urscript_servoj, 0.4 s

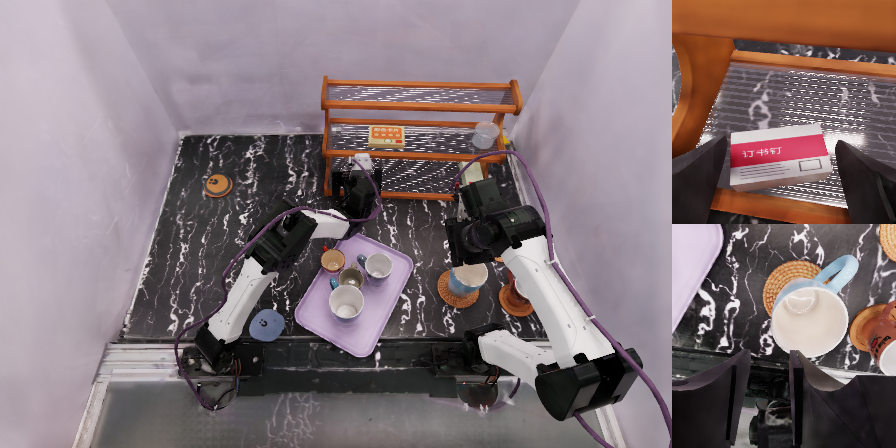R joints 16 60 64 -71 4 8, 186 -260 181, 39 4 -92, 12 -99 1, 27. L joints -44 143 92 35 -47 -10, 530 -27 44, 98 8 -17, 8 -100 -2, 90. Camera -185 0 942, 52 3 -85, 0 -100 -3
servoj([0.2865, 1.0500, 1.1131, -1.2399, 0.0700, 0.1399]) # right
rq_move(178) # right
servoj([-0.7679, 2.4930, 1.6110, 0.6170, -0.8220, -0.1722]) # left
rq_move(0) # left

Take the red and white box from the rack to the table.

servoj([0.2857, 1.0512, 1.1140, -1.2408, 0.0679, 0.1387]) # right
rq_move(176) # right
servoj([-0.7679, 2.4930, 1.6099, 0.6193, -0.8216, -0.1720]) # left
rq_move(118) # left
